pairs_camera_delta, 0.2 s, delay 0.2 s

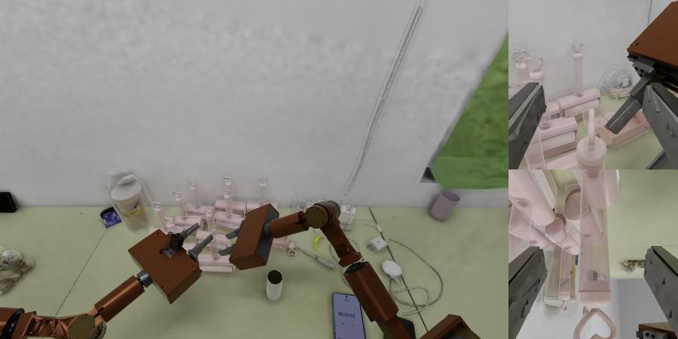R -76 206 669, -73 38 56, -27 60 -75, 46. L -136 165 622, 65 -46 61, 76 40 -51, 46. Base. Camera 733, -1 -78 -62

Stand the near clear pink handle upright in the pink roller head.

done
